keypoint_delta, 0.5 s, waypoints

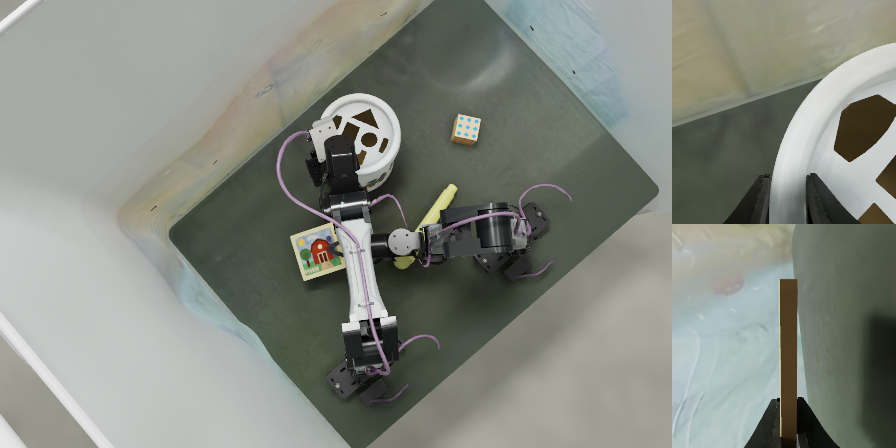R -7 1388 86, -98 19 -5, 19 98 5, 4. L -27 1258 299, -26 72 64, 92 -1 38, 16. Camera 1480, 0 99 10, 100 0 0

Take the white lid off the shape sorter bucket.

R500500500501505500499496499 L501444500484504488515503500
